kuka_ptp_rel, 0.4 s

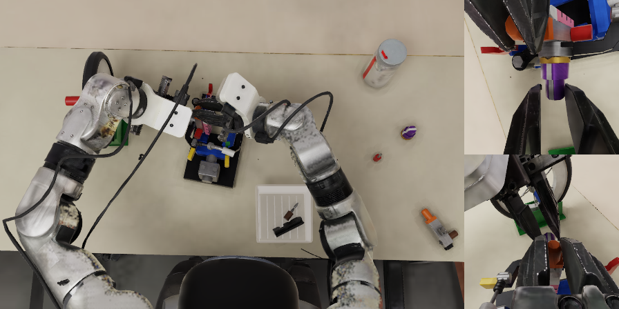R joints -58 -15 20 12 22 42 44, 349 75 136, 24 90 -36, 94 -30 -12, 12. L joints -70 58 -52 24 -8 -7 -69, 354 118 101, 20 -46 -86, -87 32 -38, 15. Camera 72 8 938, 25 1 -97, 5 -100 0

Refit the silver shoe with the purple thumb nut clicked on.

R: PTP_REL {A1 -0.92, A2 0.21, A3 -0.34, A4 1.70, A5 0.46, A6 0.59, A7 0.84}
R: GRIP(0.0)
L: PTP_REL {A1 6.11, A2 5.22, A3 1.74, A4 -8.48, A5 1.07, A6 -1.60, A7 10.43}
L: GRIP(0.0)
